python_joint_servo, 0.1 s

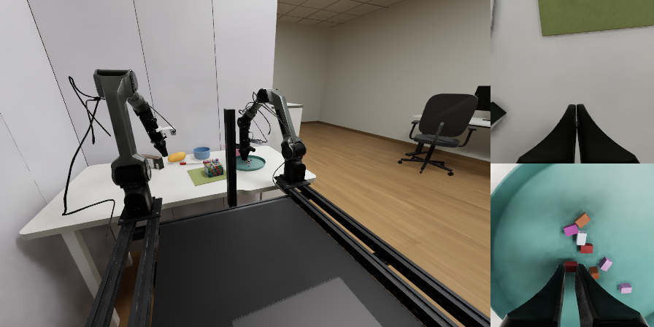R joints 14 121 -75 -2 49 81, 370 -222 27, -2 -1 -100, -91 -41 3, 10. L joints -3 101 -65 -16 60 90, 314 219 135, -1 -26 -97, -100 -5 2, 0. Camera -613 165 442, 85 -34 -39, -37 -93 0
right.servo_j([0.238, 2.104, -1.315, -0.043, 0.853, 1.407])
right.gripper.move(0.010)
left.servo_j([-0.061, 1.771, -1.142, -0.284, 1.051, 1.564])
left.gripper.move(0.000)

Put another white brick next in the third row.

right.servo_j([0.287, 2.098, -1.336, -0.047, 0.881, 1.331])
right.gripper.move(0.007)
